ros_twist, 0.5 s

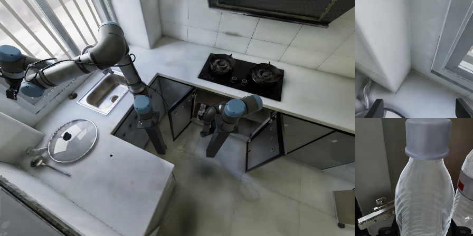R 465 -170 119, 72 55 -42, 60 -80 0, 53. L -77 987 1101, -11 63 -77, 98 18 0, 87. Camera -551 0 1698, 51 7 -86, 7 -100 -4

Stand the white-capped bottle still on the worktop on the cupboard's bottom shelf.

right_twist: {linear: {x: 0.001, y: 0.001, z: -0.004}, angular: {x: 0.00, y: 0.00, z: 0.00}}
right_gripper: {position: 0.087}
left_twist: {linear: {x: 0.000, y: 0.000, z: 0.000}, angular: {x: 0.00, y: 0.00, z: 0.00}}
left_gripper: {position: 0.088}
